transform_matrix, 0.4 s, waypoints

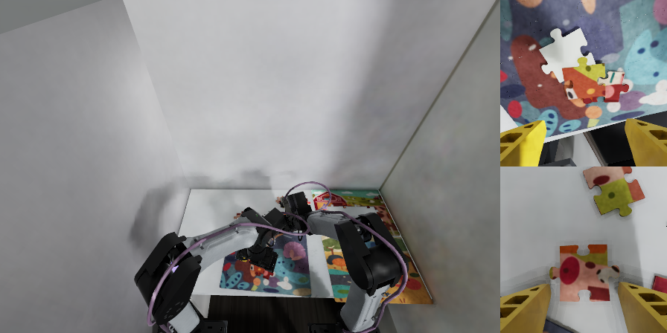R 381 -91 15, 49 21 -85, 34 -94 -4, 61. L 194 33 71, 0 -1 -100, -34 -94 1, 72. Camera -97 28 821, 71 4 -71, 3 -100 -3
right matrix: 0.803 0.342 0.488 0.381 0.273 -0.939 0.209 -0.091 0.530 -0.035 -0.847 0.015; gripper: 0.061
left matrix: 0.942 -0.337 0.003 0.194 -0.336 -0.942 -0.007 0.033 0.005 0.005 -1.000 0.071; gripper: 0.072

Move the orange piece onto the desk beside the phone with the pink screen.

right matrix: 0.802 0.342 0.489 0.382 0.272 -0.939 0.210 -0.091 0.531 -0.036 -0.847 0.016
left matrix: 0.480 -0.877 0.000 0.202 -0.877 -0.480 0.001 0.037 -0.001 0.000 -1.000 0.071
